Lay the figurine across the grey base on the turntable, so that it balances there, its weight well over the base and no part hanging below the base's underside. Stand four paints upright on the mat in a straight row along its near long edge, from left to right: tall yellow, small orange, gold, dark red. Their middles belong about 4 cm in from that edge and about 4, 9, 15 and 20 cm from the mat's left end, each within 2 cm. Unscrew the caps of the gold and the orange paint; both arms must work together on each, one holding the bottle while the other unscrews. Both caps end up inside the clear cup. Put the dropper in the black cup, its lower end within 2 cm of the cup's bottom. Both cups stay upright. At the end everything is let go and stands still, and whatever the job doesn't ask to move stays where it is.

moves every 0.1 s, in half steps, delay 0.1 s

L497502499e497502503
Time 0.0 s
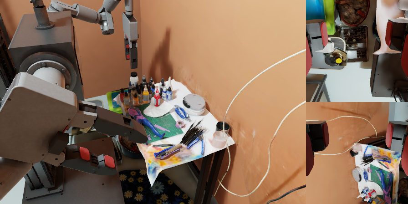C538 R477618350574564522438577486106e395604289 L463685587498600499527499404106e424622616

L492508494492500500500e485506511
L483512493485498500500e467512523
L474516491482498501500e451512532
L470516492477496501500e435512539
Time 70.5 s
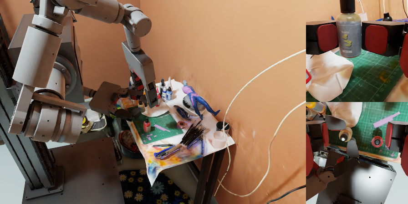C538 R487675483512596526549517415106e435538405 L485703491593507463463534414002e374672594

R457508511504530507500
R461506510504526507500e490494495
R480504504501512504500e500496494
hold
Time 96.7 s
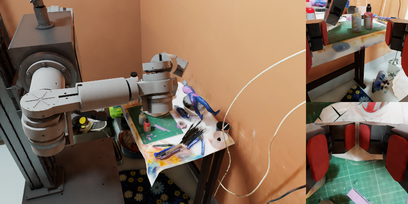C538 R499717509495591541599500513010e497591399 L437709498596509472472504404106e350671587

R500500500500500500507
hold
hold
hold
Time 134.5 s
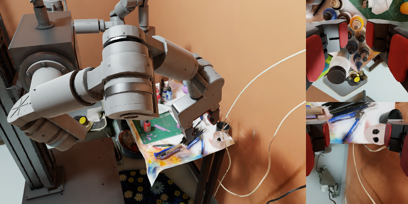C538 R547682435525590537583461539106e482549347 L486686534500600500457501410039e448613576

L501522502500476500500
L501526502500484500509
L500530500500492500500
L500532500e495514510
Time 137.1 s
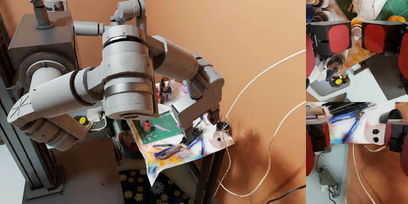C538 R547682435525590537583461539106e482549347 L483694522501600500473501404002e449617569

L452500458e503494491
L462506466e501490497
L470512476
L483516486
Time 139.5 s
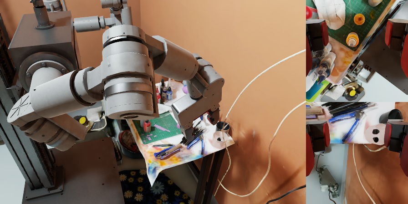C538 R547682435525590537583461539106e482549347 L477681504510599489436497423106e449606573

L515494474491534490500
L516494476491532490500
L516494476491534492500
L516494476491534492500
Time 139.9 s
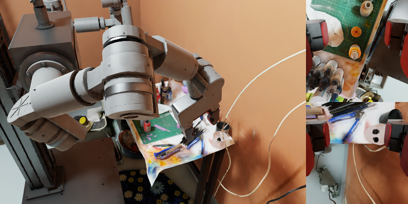C538 R547682435525590537583461539106e482549347 L480680499512597479418498443106e448608576

L515494474491532490500
L514494477493530490500
L512494479493528492500
L507496489496514495500
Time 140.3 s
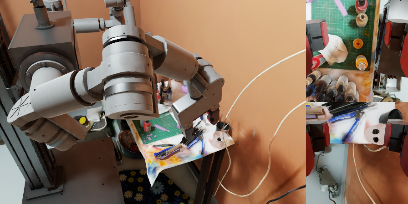C538 R547682435525590537583461539106e482549347 L483679494513595471407501464106e448611578

hold
hold
hold
hold
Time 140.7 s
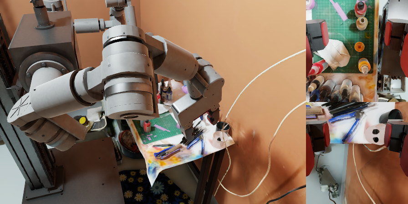C538 R547682435525590537583461539106e482549347 L484678493513594469405502468106e448611577

L503518489510500505460
L504538478519500509460
L502544474524502509474
L504544472526502509481
L504546472526500509512
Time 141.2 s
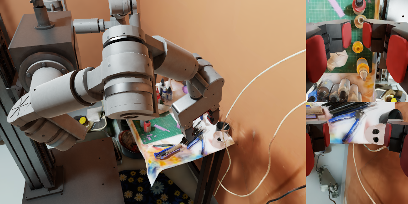C538 R547682435525590537583461539106e482549347 L485686488507598482405500468038e450606563

L504546472526500509500e492450385
L501542477519500507500e483406417
L501538483512500505500
L502536493505500503500
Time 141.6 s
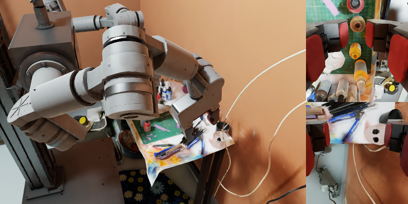C538 R547682435525590537583461539106e482549347 L485696483501600498405500468038e449594543

L500534494503500501507
L501534497503500501507e501504496
L501534497
L499522498503500501460
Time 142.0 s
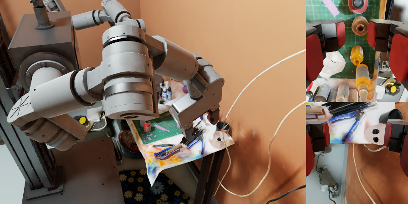C538 R547682435525590537583461539106e482549347 L486703483501600500405501468047e447587540

L500506500503500501460
L500500500503500501490
hold
hold
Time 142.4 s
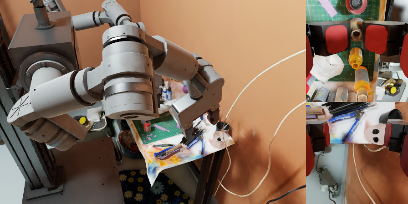C538 R547682435525590537583461539106e482549347 L485705483501600500405500468002e447589540

hold
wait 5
L493500513500500500499
L487500525
L488506523
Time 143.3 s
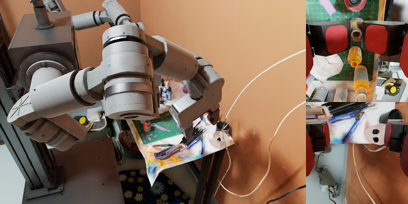C538 R547682435525590537583461539106e482549347 L484706485500600500405500468002e448589542

L495512516
L496518508
L498520501
L500510500500500500540
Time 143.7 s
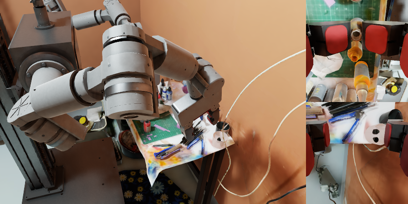C538 R547682435525590537583461539106e482549347 L483707487501600500405501468002e448588546

L500498500500500500540
L500490500500500500538
L500486500500500500510
L500484500
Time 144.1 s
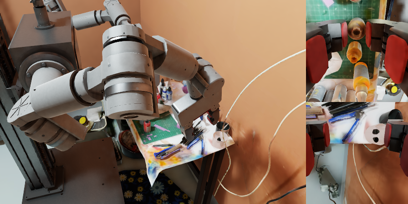C538 R547682435525590537583461539106e482549347 L483708487501600500405501468052e448589546

L500484500
L500464500500500500507
L498446501500500500508
L514448512497500499464
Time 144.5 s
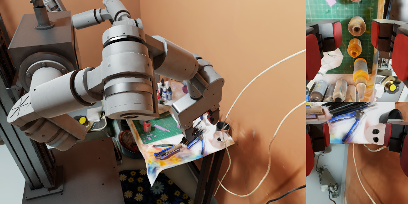C538 R547682435525590537583461539106e482549347 L483700488501600500405501468060e448585548

L528458523493498498463
L539476532490496495500e505502563
L545492536488496495500
L547500538488496495500
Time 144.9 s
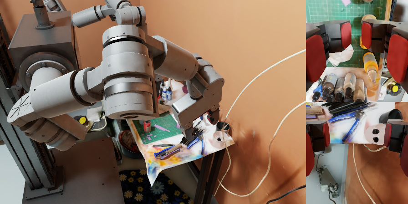C538 R547682435525590537583461539106e482549347 L489693493504600494406501466025e448583556

L547504536488496495500
L540518536488496495500
L533530534491498497500
L520538523
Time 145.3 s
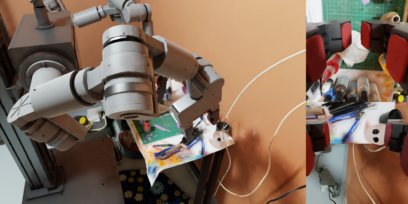C538 R547682435525590537583461539106e482549347 L499696500507599486407502464024e448588569

L509546516497498499500
L502548512
L501550510
L500550508
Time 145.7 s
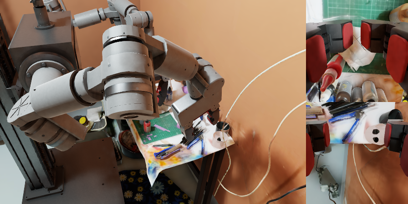C538 R547682435525590537583461539106e482549347 L500705504508598484407502463020e448593574

L501550510
L500528506
L498506501500500500505
L500500500500500500505
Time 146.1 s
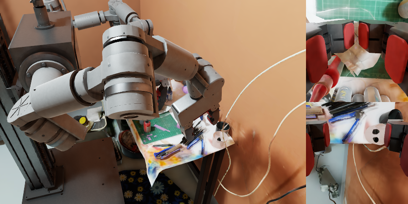C538 R547682435525590537583461539106e482549347 L500714506507598484407501463014e448598575

L500500500500500500505
L500500500500500500508
L500500500500500500508
L500500500500500500508
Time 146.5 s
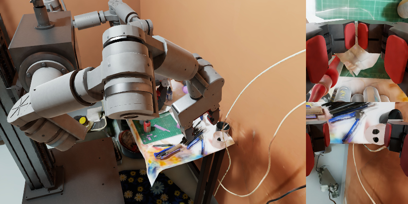C538 R547682435525590537583461539106e482549347 L500714506507598484407501463011e448598575

L500500500500500500508
L500500500500500500510
L500500500500500500517
L500500500500500500510
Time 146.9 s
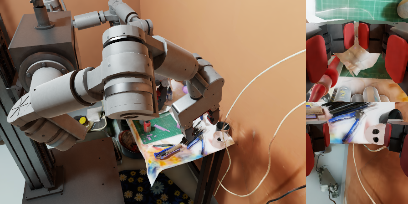C538 R547682435525590537583461539106e482549347 L500714506507598484407501463018e448598575

L500500500500500500508
L500500500500500500505
hold
hold
hold
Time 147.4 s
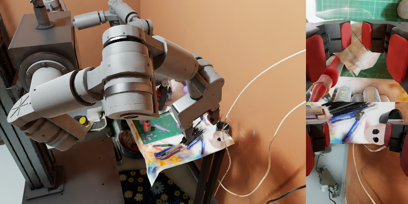C538 R547682435525590537583461539106e482549347 L500714506507598484407501463026e448598575

hold
hold
hold
hold
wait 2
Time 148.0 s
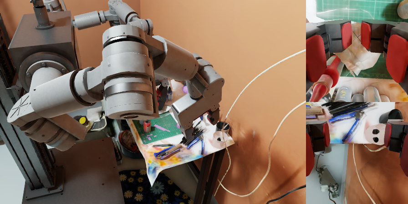C538 R547682435525590537583461539106e482549347 L500714506508598484407501463023e448598575

hold
hold
L499500498500500500506
L500500500500500500507
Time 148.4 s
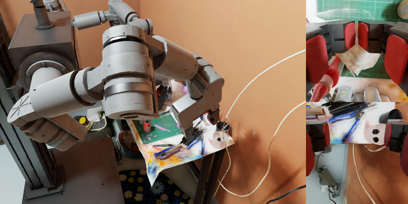C538 R547682435525590537583461539106e482549347 L500714506508598484407501463012e448598575

L500500500500500500508
L500500500500500500507
L500502500500502500507
L500504500500500500507
L500504500500500500508
L500504500500500500508
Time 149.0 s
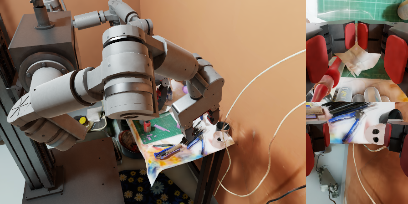C538 R547682435525590537583461539106e482549347 L500713505508598484407502463012e448598575

L500506500500500500507
L500506500500500500508
L500504500500500500508
L500504500500500500508
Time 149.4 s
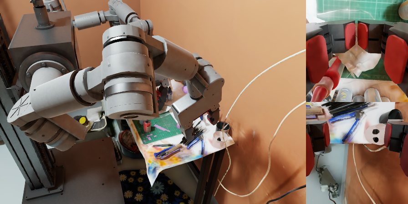C538 R547682435525590537583461539106e482549347 L501714505508598484407502463011e448598575

L500504500500500500508
L500506500500500500508
L500506500500502500509
L500504500500502500509
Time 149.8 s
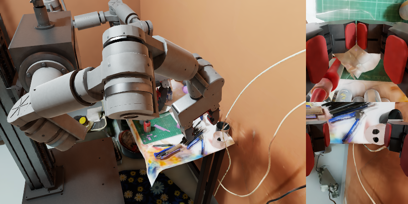C538 R547682435525590537583461539106e482549347 L500715505508598484407501463010e448599575

L500504500500500500511
L500504500500500500509
L500504500500500500509
L500504500500500500510
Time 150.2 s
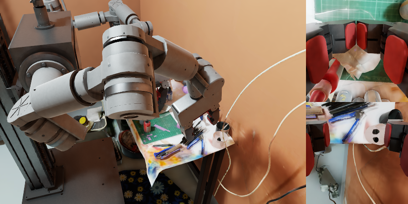C538 R547682435525590537583461539106e482549347 L500716505508598484407502463012e448599575

L500506500500500500510
L500506500500500500508
L500506500500500500510
L500504500500500500511
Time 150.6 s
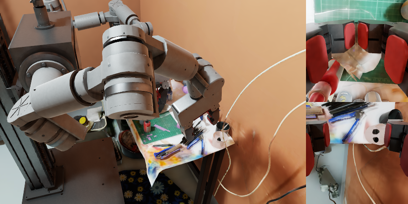C538 R547682435525590537583461539106e482549347 L501717505508598484407502463017e448600575

L500504500500500500509
L501506502
L501506502
L498504501
